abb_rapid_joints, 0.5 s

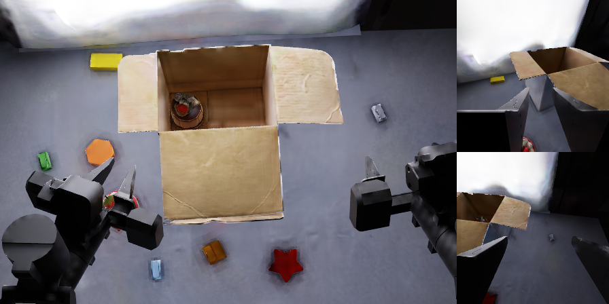R joints 1 86 78 -27 -5 -4, 449 -224 260, 81 11 -57, 13 -99 0, 86. L joints -5 92 56 15 19 3, 473 154 196, 85 -39 -34, -40 -92 6, 30. Camera 279 13 893, 29 -2 -96, -6 -100 0
T_ROB_R: MoveAbsJ [1.4,86.0,77.5,-26.6,-5.2,-3.9], vmax, fine, tool0;
T_ROB_R: g_MoveTo 86.0;
T_ROB_L: MoveAbsJ [-4.5,92.2,56.0,15.2,18.6,3.2], vmax, fine, tool0;
T_ROB_L: g_MoveTo 30.1;

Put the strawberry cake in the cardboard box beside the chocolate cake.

T_ROB_L: MoveAbsJ [-3.0,90.7,52.2,13.5,17.9,5.1], vmax, fine, tool0;
T_ROB_L: g_MoveTo 85.6;
